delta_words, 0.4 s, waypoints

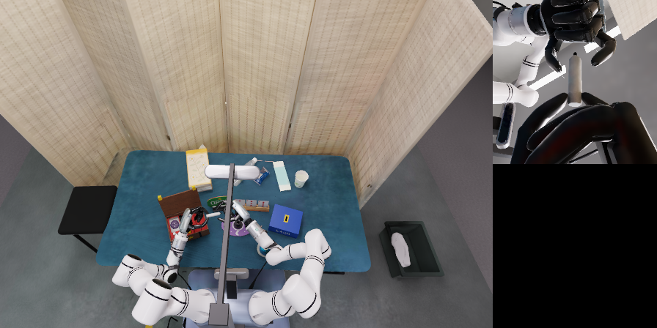R -106 1127 495, -91 -27 -31, -22 -30 93, 38, tips -24 99 117, -42 129 139, -43 79 93, -54 79 74, -68 84 61. L -148 1123 483, 93 -37 -6, -16 -53 83, 13, tips 28 98 113, 53 113 132, 49 78 87, 63 78 74, 72 83 55. Camera 1402, 2 83 56, 100 -2 0

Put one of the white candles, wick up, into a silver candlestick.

R left 5 near 1 tipaway 0 close 38t504505490i500488497m500500500r500500500 L left 1 tipaway 0 close 13t500500500i500500500
